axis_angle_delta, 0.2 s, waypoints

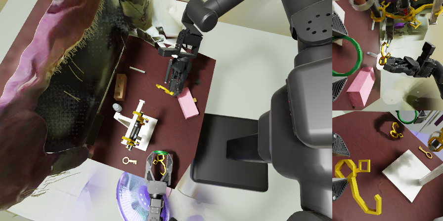R 366 -173 103, 12 72 -69, 61 -60 -52, 35. L 373 124 106, 6 -99 -10, -100 -6 -7, 64. Camera 348 126 859, 4 -25 -97, -99 -17 0

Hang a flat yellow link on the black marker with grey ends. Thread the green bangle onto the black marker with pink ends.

right position: 2.7 3.7 -0.8; rotation: 0.30 -0.79 0.53 19.1; gripper: 0.0
left position: 1.1 1.0 -0.5; rotation: -0.90 0.41 0.15 7.0; gripper: 2.3
